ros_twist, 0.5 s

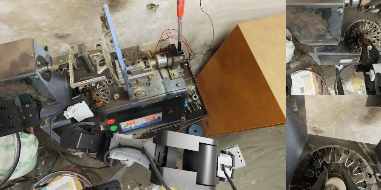R 338 169 415, 96 7 -26, 11 -98 14, 16. L 278 281 616, 47 1 -88, 1 -100 -1, 98. Camera 122 17 1015, 28 -7 -96, -26 -97 0

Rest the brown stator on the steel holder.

right_twist: {linear: {x: -0.004, y: -0.002, z: -0.020}, angular: {x: -0.08, y: 0.04, z: 0.02}}
right_gripper: {position: 0.000}
left_twist: {linear: {x: 0.000, y: 0.000, z: 0.000}, angular: {x: 0.00, y: 0.00, z: 0.00}}
left_gripper: {position: 0.098}
